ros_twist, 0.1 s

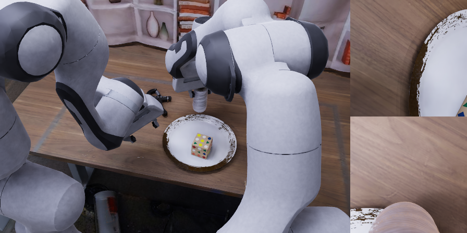R 592 -14 130, 0 0 -100, 50 -86 0, 50. L 373 130 127, 25 -43 -87, 43 -75 50, 76. Camera -262 -118 897, 68 16 -72, 22 -97 0

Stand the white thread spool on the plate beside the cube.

right_twist: {linear: {x: -0.140, y: 0.008, z: -0.001}, angular: {x: 0.00, y: 0.00, z: 0.00}}
right_gripper: {position: 0.046}
left_twist: {linear: {x: 0.000, y: 0.000, z: 0.000}, angular: {x: 0.00, y: 0.00, z: 0.00}}
left_gripper: {position: 0.078}
